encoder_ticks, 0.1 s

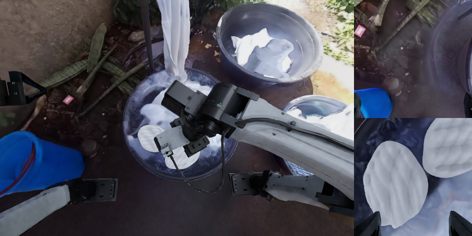R joints 55 98 87 -72 -15 -60, 159 -31 290, -13 25 -96, 90 44 -1, 64. L joints 12 77 98 -84 6 11, 273 373 434, 46 -1 -89, -1 -100 1, 98. Camera 90 -3 735, 32 -3 -95, -4 -100 2
2677,3161,3041,1233,1882,1366,64,2181,2925,3163,1087,2115,2172,98

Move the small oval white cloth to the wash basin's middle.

2679,3155,3034,1242,1867,1366,64,2181,2925,3163,1087,2115,2172,98
